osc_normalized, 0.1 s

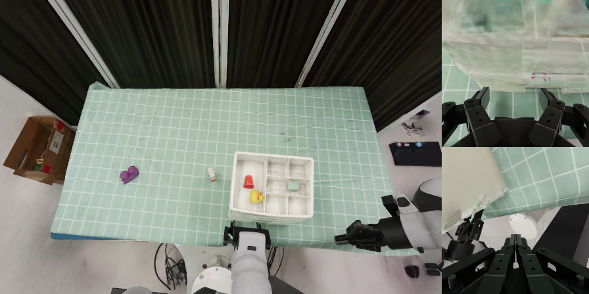R 259 -322 135, -18 68 -71, -39 -71 -58, 1. L 279 -58 43, 60 0 -80, 0 -100 0, 68. Camera 218 20 842, 38 3 -93, 10 -100 1

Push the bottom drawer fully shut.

[0.000, 0.000, 0.000, 0.000, 0.000, 0.000, 0.03, 0.000, 0.000, 0.000, 0.000, 0.000, 0.000, -0.60]
